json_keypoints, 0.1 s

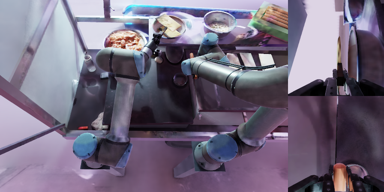R 489 -288 377, -1 0 -100, -2 100 0, 24. L 763 -61 485, 85 -53 8, 6 -4 -100, 13. Camera -175 30 1289, 49 2 -87, 2 -100 -1
{"right": {"points": [490.4, -288.3, 497.1, 489.5, -310.2, 377.1, 488.6, -266.4, 377.1]}, "left": {"points": [661.8, 2.3, 476.1, 764.5, -61.6, 468.7, 762.5, -60.1, 501.5]}}

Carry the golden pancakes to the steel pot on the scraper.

{"right": {"points": [446.0, -207.1, 446.1, 445.9, -217.3, 326.1, 445.7, -197.2, 326.0]}, "left": {"points": [661.7, 2.1, 476.0, 764.0, -61.4, 475.1, 762.8, -60.5, 495.1]}}
